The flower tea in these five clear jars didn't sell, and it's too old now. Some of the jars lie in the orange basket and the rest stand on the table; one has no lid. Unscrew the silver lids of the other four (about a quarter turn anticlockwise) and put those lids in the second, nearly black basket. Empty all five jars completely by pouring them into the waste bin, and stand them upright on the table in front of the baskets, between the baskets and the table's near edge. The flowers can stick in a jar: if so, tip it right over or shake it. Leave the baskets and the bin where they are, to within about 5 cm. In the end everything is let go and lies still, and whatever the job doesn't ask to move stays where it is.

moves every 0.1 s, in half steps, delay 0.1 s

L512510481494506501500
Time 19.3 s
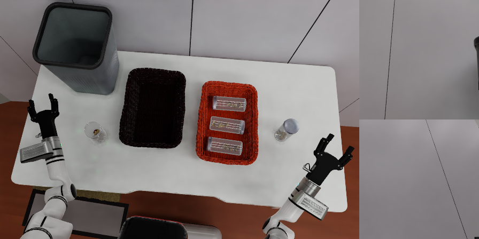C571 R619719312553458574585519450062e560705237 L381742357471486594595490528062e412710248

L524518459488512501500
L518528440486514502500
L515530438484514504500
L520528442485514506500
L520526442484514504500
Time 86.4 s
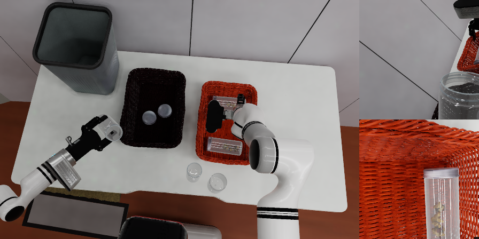C571 R554758355514586549507450586061e544643284 L449723322567527570539567437050e367659247

R492500501 L536540460484502484490
R494500501 L538544458482504484490
L538542460482504486490
L540542463482504486490
L543542465482502486490
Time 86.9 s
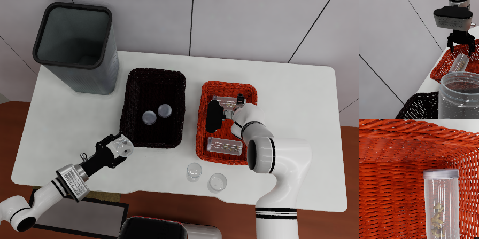C571 R553758355513586549507450586061e543642284 L459734312572528563546549426050e369668247

L545542467484502486490
L545546467482502484490
L547546473482504486490
L550544478482504486490
L550544482482504486490
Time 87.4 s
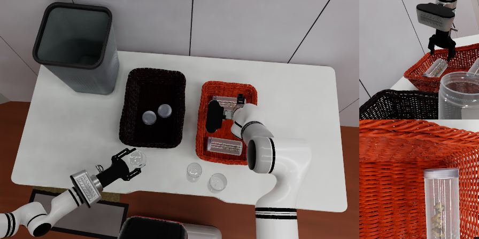C571 R553758355513586549507450586061e543642284 L469746304577529557550530418050e375680250

L551546484482504486490
L553546490484504486490
L556544494484504486490
L538524498491502491490
L534518498493502493490
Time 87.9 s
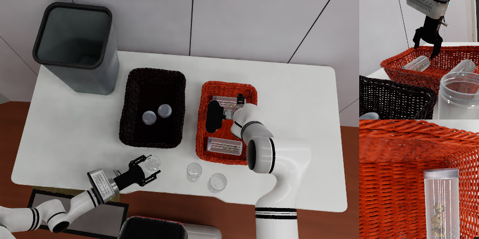C571 R553758355513586549507450586061e543642284 L481757302581527551550512414050e384690255

L534524498489502491490
L538522498491504491490
L526512499495502494490
L518512500496502496490
L516514500496502496490
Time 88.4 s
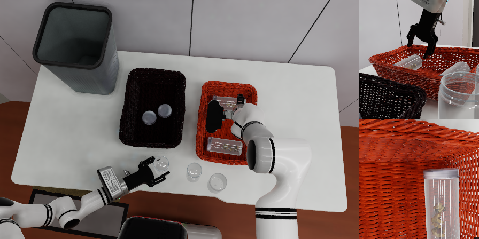C571 R553758355513586549507450586061e543642284 L487762302583526549550503413050e390694258

L516512500498502496490
L516510498
L510508501
L506508499
L502512500
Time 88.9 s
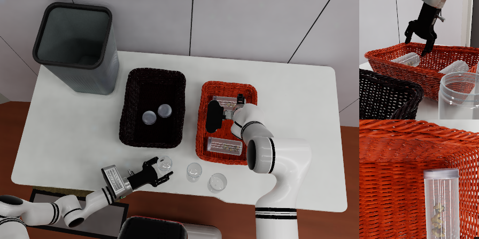C571 R553758355513586549507450586061e543642284 L489765302584525548549500413050e394697259

L502516498
L502510498498500500514
L502504498498500500513
L500502500500500500510
hold
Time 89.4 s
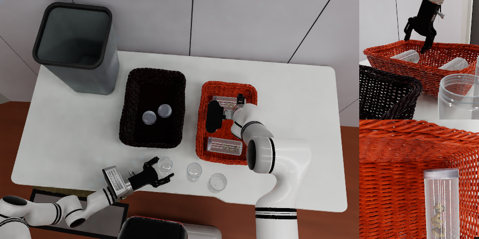C571 R553758355513586549507450586061e543643284 L489767302584526548549500413060e395698259

hold
hold
hold
R503514512
R508528521
R518542520500502500500
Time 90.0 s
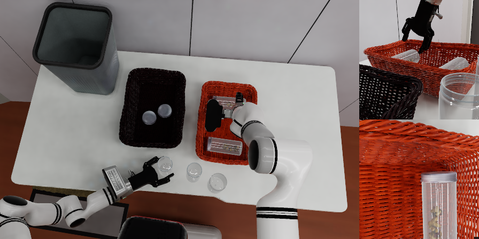C571 R552760358512586550506449586061e545648283 L490767302584526548549500413060e395698259

R518548520
R514546517
R513542511
R509534505
R506528501
